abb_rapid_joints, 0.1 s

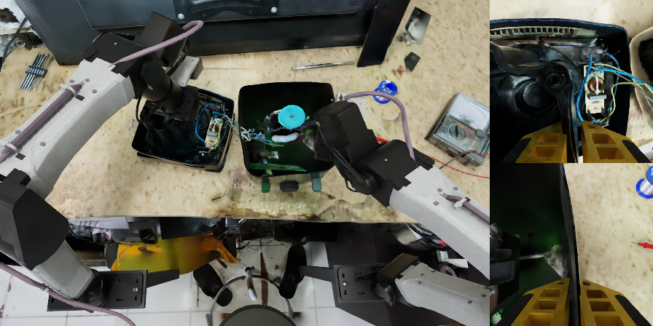R joints 32 77 52 -35 25 33, 309 -205 134, 61 -10 -79, -13 -99 2, 4. L joints -26 111 98 -63 9 -9, 371 111 138, 16 -23 -96, -33 -93 17, 8. Camera 56 1 735, 31 -2 -95, -2 -100 1
T_ROB_R: MoveAbsJ [32.0,76.7,52.1,-35.0,24.7,32.8], vmax, fine, tool0;
T_ROB_R: g_MoveTo 4.0;
T_ROB_L: MoveAbsJ [-26.2,110.9,98.3,-63.3,8.6,-8.8], vmax, fine, tool0;
T_ROB_L: g_MoveTo 8.1;

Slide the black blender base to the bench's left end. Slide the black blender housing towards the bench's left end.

T_ROB_R: MoveAbsJ [41.5,82.5,58.9,-36.0,20.6,40.4], vmax, fine, tool0;
T_ROB_R: g_MoveTo 0.0;
T_ROB_L: MoveAbsJ [-19.3,107.1,92.8,-62.8,8.1,-3.2], vmax, fine, tool0;
T_ROB_L: g_MoveTo 2.4;
